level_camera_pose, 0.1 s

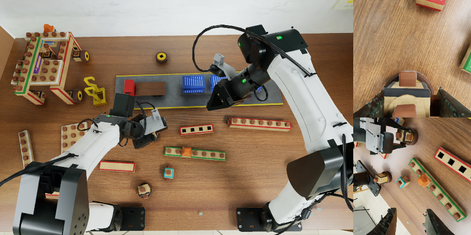R 98 554 250, -59 79 -18, 67 60 43, 26. L -95 741 222, 46 87 16, 35 -1 -94, 42. Camera 785, -1 93 36, 100 1 0
R525638313441579482567560543026 L476685305546587516535499406042

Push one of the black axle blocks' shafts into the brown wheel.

R525638313441579483568560543026 L477684306547587516535499406000
